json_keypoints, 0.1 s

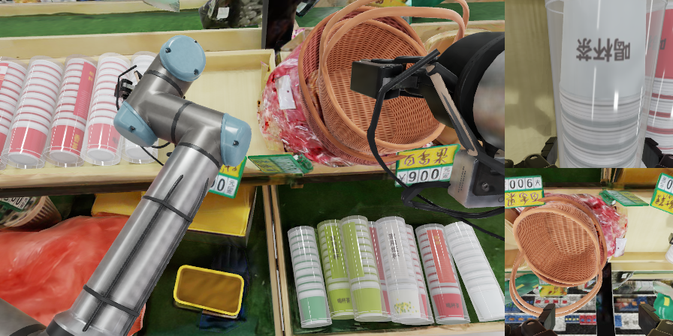R 395 -165 807, 85 0 -53, 0 100 0, 87. L 722 253 463, 45 48 -75, -9 87 49, 88. Camera 94 21 1046, 59 -3 -81, -6 -100 0
{"right": {"points": [293.3, -164.8, 870.9, 395.1, -218.3, 807.2, 394.8, -110.8, 807.2]}, "left": {"points": [667.2, 196.0, 553.5, 716.8, 299.6, 489.4, 726.3, 206.4, 436.5]}}

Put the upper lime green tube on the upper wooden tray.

{"right": {"points": [293.4, -164.8, 870.8, 395.2, -218.4, 807.1, 395.0, -110.8, 807.1]}, "left": {"points": [664.9, 190.9, 561.9, 714.5, 294.4, 497.9, 723.9, 201.3, 444.9]}}
